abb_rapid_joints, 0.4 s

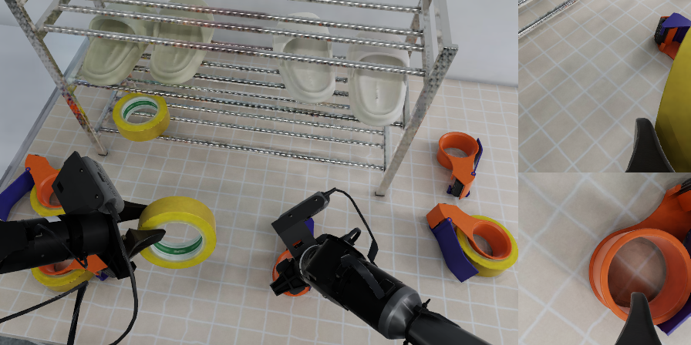R joints 51 97 -66 -18 47 20, 272 -30 105, 37 11 -92, 65 -74 18, 51. L joints 16 53 -44 -50 65 75, 239 212 231, 56 -53 -64, -69 -72 -1, 42. Camera 13 2 768, 54 10 -84, 18 -98 0
T_ROB_R: MoveAbsJ [51.5,97.1,-66.3,-18.5,46.8,20.1], vmax, fine, tool0;
T_ROB_R: g_MoveTo 50.6;
T_ROB_L: MoveAbsJ [16.2,52.5,-44.1,-49.8,64.6,74.7], vmax, fine, tool0;
T_ROB_L: g_MoveTo 41.8;

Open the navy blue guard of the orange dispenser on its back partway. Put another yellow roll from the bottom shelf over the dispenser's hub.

T_ROB_R: MoveAbsJ [51.9,97.6,-66.4,-19.7,45.4,21.1], vmax, fine, tool0;
T_ROB_R: g_MoveTo 49.6;
T_ROB_L: MoveAbsJ [17.0,52.9,-44.7,-51.0,66.3,74.8], vmax, fine, tool0;
T_ROB_L: g_MoveTo 0.0;
